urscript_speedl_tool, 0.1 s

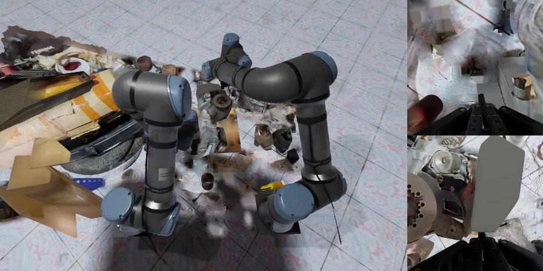R 92 928 879, -8 100 -3, -36 0 93, 0. L -69 1114 548, 4 99 -15, 5 14 99, 0. Camera 1206, -2 86 51, 100 2 0

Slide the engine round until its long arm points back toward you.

speedl(in_tool([0.009, 0.015, 0.000, -0.01, 0.03, -0.09]), a=5) # right
rq_move(254) # right
speedl(in_tool([-0.012, -0.002, -0.002, -0.01, -0.01, -0.08]), a=5) # left
rq_move(255) # left
